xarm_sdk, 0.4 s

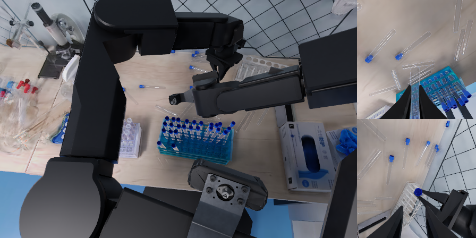R 515 84 196, 69 10 -71, 61 44 65, 29. L 607 64 139, -26 -7 -96, -40 -90 17, 10. Base. Camera 160 35 722, 39 17 -91, 33 -94 -4
right.set_servo_cartesian([515.4, 83.7, 196.5, 137.5, 14.3, 113.0])
right.set_gripper_position(249)
left.set_servo_cartesian([606.9, 64.5, 139.4, 169.9, 11.9, -25.8])
left.set_gripper_position(82)
base.move(0.0, 0.0, 0.0)

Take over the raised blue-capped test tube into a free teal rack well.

right.set_servo_cartesian([523.8, 80.3, 196.3, 137.2, 14.4, 112.3])
right.set_gripper_position(252)
left.set_servo_cartesian([611.8, 52.1, 144.0, 170.2, 13.7, -23.2])
left.set_gripper_position(0)
